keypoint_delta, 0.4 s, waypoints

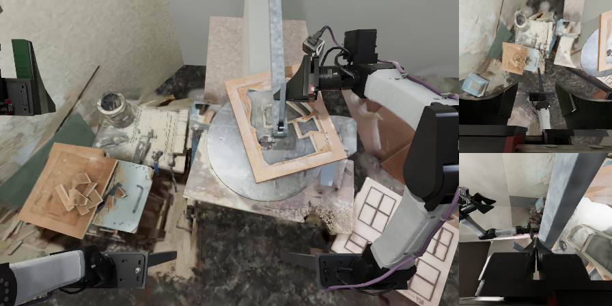R 129 590 347, -96 25 11, 26 95 16, 0. L -334 402 217, 1 87 49, 100 1 -2, 87. Camera 1135, 1 95 31, 100 -1 0

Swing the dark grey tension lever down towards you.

R496447429505516508508509523
